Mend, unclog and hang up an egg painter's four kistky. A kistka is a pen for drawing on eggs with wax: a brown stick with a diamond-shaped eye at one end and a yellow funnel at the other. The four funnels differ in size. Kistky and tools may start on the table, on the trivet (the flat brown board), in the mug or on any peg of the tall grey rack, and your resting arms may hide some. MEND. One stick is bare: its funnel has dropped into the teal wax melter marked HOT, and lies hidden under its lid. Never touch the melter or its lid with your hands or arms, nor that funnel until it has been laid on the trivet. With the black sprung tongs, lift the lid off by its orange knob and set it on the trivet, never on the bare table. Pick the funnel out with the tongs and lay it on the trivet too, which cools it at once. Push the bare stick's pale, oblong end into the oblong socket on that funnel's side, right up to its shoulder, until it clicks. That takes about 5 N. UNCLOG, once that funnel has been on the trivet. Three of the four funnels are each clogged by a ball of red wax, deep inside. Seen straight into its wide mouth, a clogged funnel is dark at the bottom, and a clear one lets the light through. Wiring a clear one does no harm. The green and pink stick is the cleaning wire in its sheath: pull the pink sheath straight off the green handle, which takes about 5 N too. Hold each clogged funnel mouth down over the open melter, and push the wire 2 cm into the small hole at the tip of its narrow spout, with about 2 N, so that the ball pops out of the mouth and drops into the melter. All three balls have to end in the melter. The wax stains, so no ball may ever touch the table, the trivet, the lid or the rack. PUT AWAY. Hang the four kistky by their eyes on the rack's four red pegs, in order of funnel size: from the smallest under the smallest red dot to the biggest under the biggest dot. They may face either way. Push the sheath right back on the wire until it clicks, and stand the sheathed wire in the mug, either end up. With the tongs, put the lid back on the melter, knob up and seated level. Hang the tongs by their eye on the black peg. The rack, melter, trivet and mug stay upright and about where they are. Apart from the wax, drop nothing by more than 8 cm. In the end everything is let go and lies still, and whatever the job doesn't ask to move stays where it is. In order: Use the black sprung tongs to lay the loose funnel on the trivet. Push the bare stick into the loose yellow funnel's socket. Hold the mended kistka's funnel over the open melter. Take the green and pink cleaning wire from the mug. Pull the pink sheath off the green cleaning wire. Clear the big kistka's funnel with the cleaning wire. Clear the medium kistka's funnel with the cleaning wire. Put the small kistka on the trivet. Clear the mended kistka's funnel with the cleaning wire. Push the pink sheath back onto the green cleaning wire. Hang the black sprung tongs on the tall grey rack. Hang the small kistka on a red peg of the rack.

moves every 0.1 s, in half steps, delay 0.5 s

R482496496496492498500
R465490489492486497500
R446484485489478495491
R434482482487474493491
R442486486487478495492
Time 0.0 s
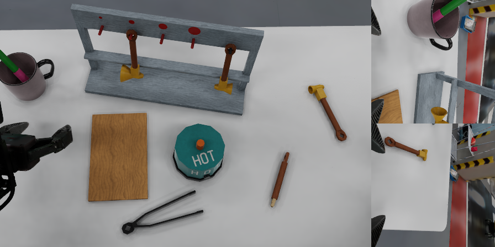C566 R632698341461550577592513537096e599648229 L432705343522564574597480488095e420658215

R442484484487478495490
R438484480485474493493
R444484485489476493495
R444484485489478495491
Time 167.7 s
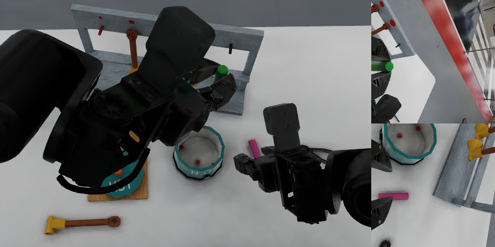C566 R543700324485584551596500527044e617623245 L517623327554555564575504434014e408611274

R508510499
R508510499496500500500
R510510499
R508506501
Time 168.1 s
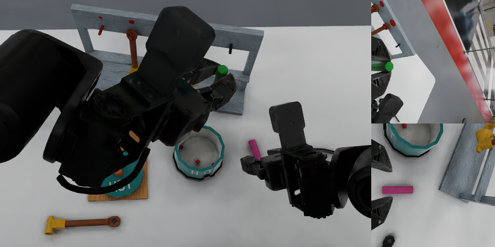C566 R547704324487587548596499527044e617623245 L517623327554555564575504434014e408611274

hold
hold
hold
R500510504 L490516499494498497490
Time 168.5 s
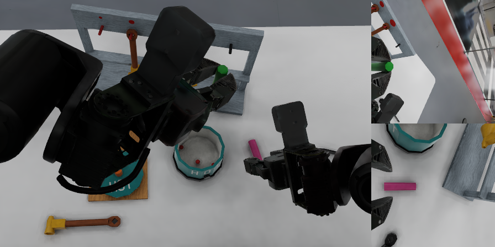C566 R548706324487588546596500527044e617623245 L517623327554555564575504434014e408611274

R499520508 L482530498487494493490
R493532513 L468552497479488488490
R492536517 L463562494473488487490
R493530513 L467554495477490490490
R493520511 L468550497479490490490
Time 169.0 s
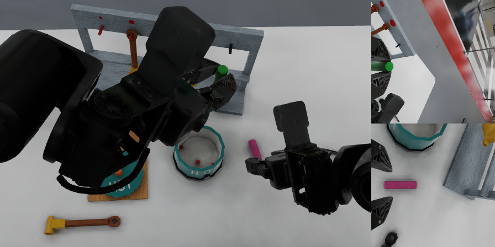C566 R549707325487588546596500527044e616624246 L516624327554556563575501434014e406612272

R493518511 L465558495475488486490
R495512509 L468552497477488490490
R497508506 L468554497477488490490
R495504507 L465558495475488488490
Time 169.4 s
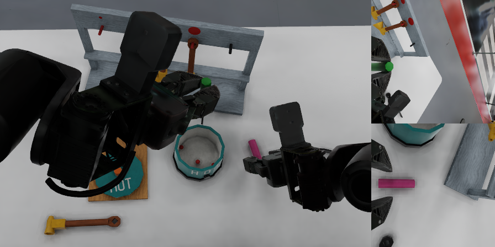C566 R549713327488588546596500527044e614626247 L511633326554560559579487440014e402616267

R494504505 L466554497477490490490
R494500503498498500460 L468552497477490490490
R496498500498500500460 L462558498475486488490
R498498502500500500466 L466552497479488490490e487518467
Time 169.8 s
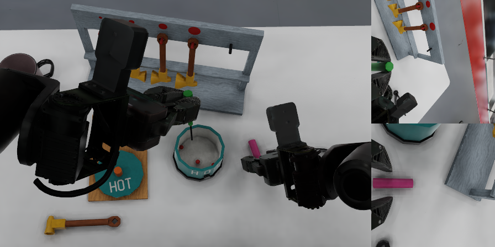C566 R548716329488588546596500527044e613627248 L506643325555564553581472449014e397620260

R498504498500500500485 L467554495479488490490e489518469
R498504498500500500485 L465558495475488486490
R498502496500500500485 L466554497477490490490
R500502496 L464552498477488492490
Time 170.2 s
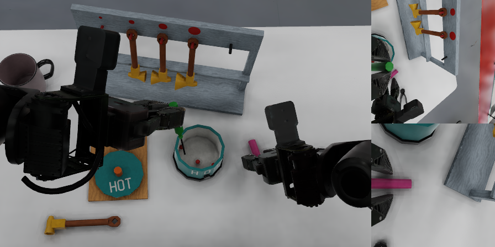C566 R548716330487588545596500527016e612628248 L498655325557569545582457463014e393623253

R500502496 L463558496475488488490
R500502496 L466552497479488490490
R500502496 L466554497477488492490
R500502496 L465558495473488489490
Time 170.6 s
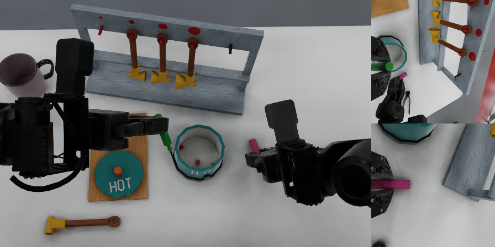C566 R548716330487588546596500527017e612628249 L492665324560571538580445476014e390625248

R500502496 L466552497477490490490
R500490496 L467552495479490492490
R500476496 L467554493477488490490
R496450496502498502490 L475542494483492494490
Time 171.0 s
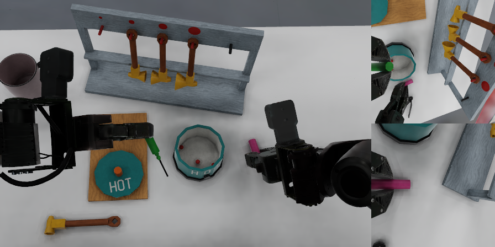C566 R548716330487588546596500527017e612628248 L486675323563571532577436491014e389626245

R490428499506496503490 L490520497494496499490
R474432484511492505490
R461444470513490509490
R460458462511490509490
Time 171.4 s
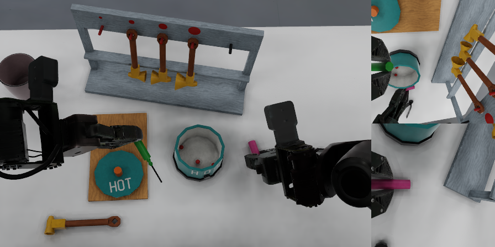C566 R547714328487589544596500527017e614626248 L480684323565571526572431506014e389626243

R460466462513488509490
R452468460515486511490
R449472455513486511490e513500467
R445480455513486511490e507508467
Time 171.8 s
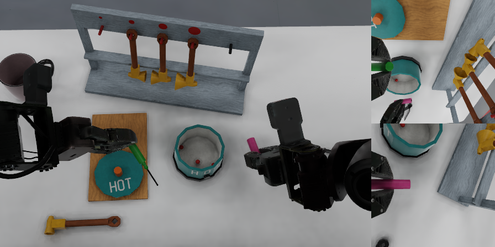C566 R543703324482585549595502532017e617623245 L480686323565571526572431508014e389627243

R442486457513486513490
R442490457511486513490
R440500458511486513490
R438506460513484513490
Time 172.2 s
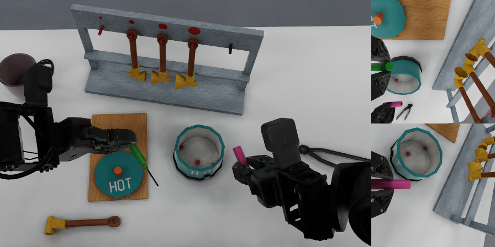C566 R532697315470578555591505542017e620622239 L480686323565571525572431508014e389627243

R436510458511486513490
R436514462509488513490
R439518468509488511490
R449520475507490509490
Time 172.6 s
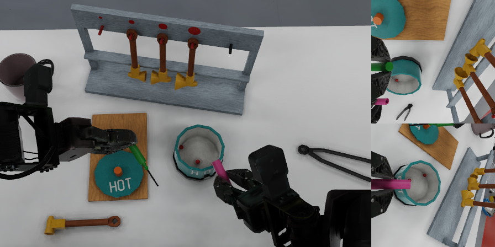C566 R522695309460571558586508550017e620624234 L480686323565571525572431508014e389627243

R460516482505492508490
R469512487505494506490
R473508491505496506490e485522485
R477506490505498506490e487520487
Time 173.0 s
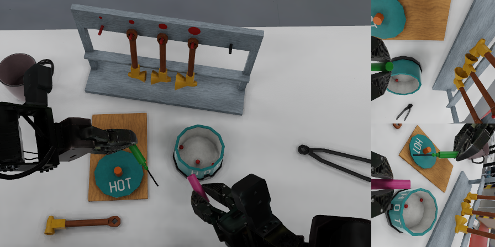C566 R508699301447561559579511560017e618630231 L480686323565571525572431508015e389627243

R481504494
R485504495502498502490
R486502497502496504490
R486504499
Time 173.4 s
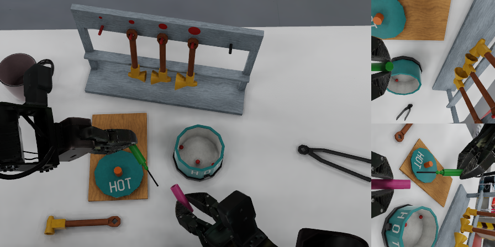C566 R503701298443558558576512563017e615634230 L480686323565571525572431508015e389627243

R486504497504498502490
R488500499
R494500499
R498496504
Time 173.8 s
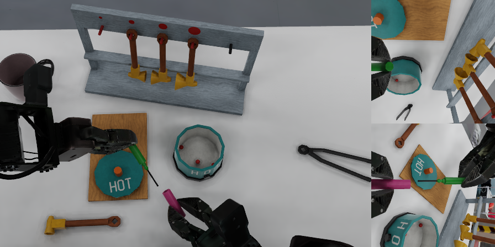C566 R500702296441556558575513565017e613636228 L480686323565571525572431508015e389627243

R500496504
R498496504
R498496504
R500496504
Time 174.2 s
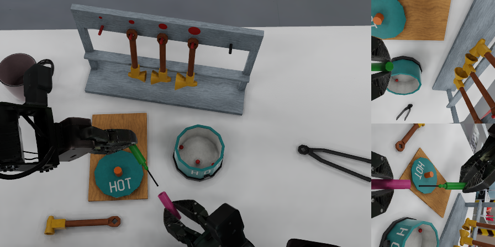C566 R498703295440555558575512566017e612637228 L480686323565571525572431508015e389627243

R500496504
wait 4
R498498500 L500500498
R498498502 L500502496
R496496504 L501506494498500498490
R493496507 L501508492496500496490
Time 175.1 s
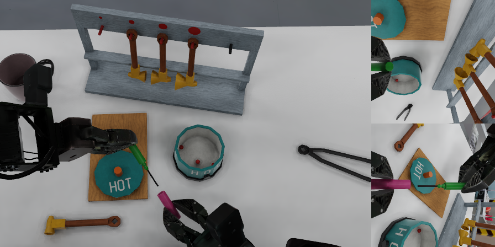C566 R498703296440554559575512566017e612638228 L480686322565571525572431508014e389627243

R491494509 L503508490
R491492511 L507508489
R493494511 L507506489
R493492511 L507508489
R493494511 L509508489
R493494509 L509506491
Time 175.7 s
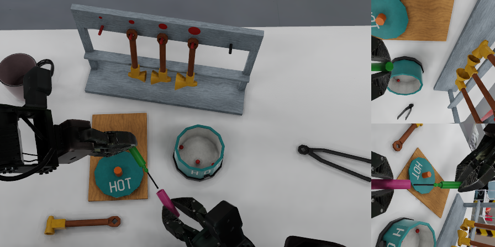C566 R496702297440554558574512566017e612638229 L480687321566571524571430510014e389627242

R491494509 L507506491
R491494509 L507508489
R493494511 L507506489
R495494509 L507506491
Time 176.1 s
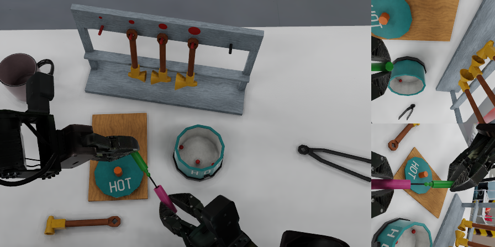C566 R495701299440554558574512566017e611639230 L481688319566571524571430510014e388628241

R495494509 L507506491
R493494511 L509508489
R491494511 L509508489
R491494509 L507506491
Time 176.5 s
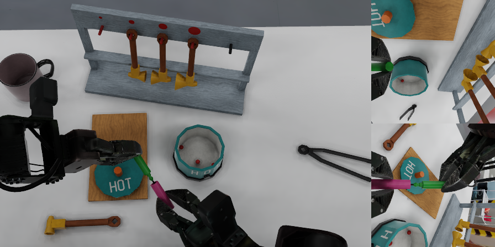C566 R494700301440554558574512566017e610639231 L483689318566571524571430510014e388628240

R493492509 L509506489
R495494507 L507504491
R497492506 L505502491
R497492506 L505502491
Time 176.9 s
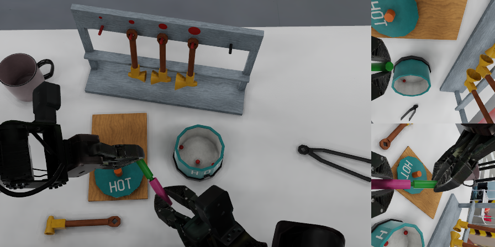C566 R493699302440555558574512566017e609640232 L483690317566571525571430510014e388629239

R497492506 L507502491
R497492506 L507502491
R497492506 L507502491
R496492504 L505502491
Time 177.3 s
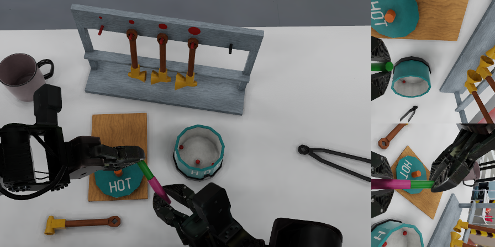C566 R492699302440555558574512566017e608640233 L484691316566571525571430510015e388629239

R496492504 L505502491
R498494502 L503500494
R500496500 L502498498
R500494502500500502525 L504498496
R500496502500500502525 L504500498
R500496502502500502522
R502504496500500500509
R501508494
R501508494
R502506496
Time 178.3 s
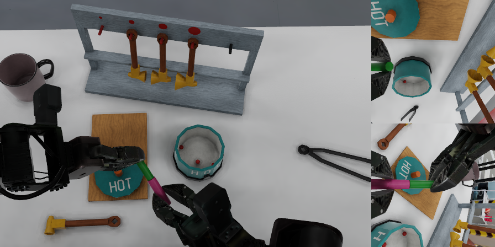C566 R492698303439553559574513566035e608640233 L484691315566571524571430509015e388629239

R502504498
R507498493
R513492489
R522478478
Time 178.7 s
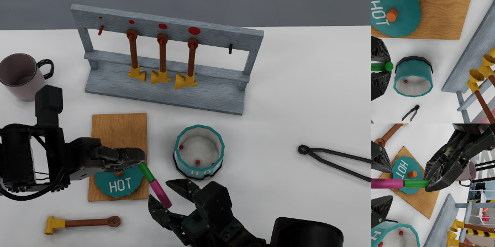C566 R492698303439553559574513566040e609640233 L484691315566571524571430510015e389629239

R531468469
R531468471
R528474473
R533488493497496494500 L483488512505498506490
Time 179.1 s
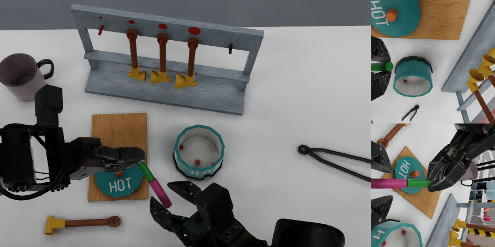C566 R493698302439554558574513566040e610638232 L484691316566571524571430510015e389629239

R543500510493494487500 L466478525511496511490
R555502529494492482500 L452468539516494517490
R557498531494490482500 L446464543516494517490
R563500532492490479500 L446460545516494517490
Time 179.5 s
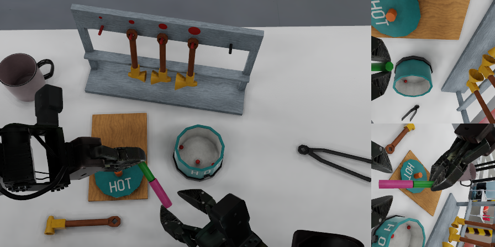C566 R499692296439554558574513566040e616632230 L484691316566571524571430510015e388628239

R541496526497492486500 L461474532511496513490
R541496530499492488506 L463474530511496513490
R552506523492490483506 L453472535513494515490
R564502534492492479500 L444462546518492516490
